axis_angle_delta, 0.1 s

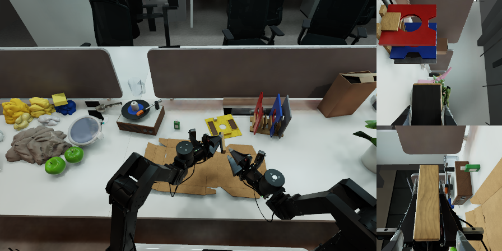R 352 -70 167, 81 59 -1, -1 0 -100, 47. L 426 -32 171, 62 -78 0, 1 0 100, 25. Camera -66 76 819, 66 3 -75, 2 -100 -2

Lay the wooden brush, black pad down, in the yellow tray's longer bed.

right position: 2.0 1.6 0.2; rotation: 1.00 0.05 -0.01 1.4; gripper: 4.6
left rotation: 0.31 0.84 -0.44 0.1; gripper: 0.0
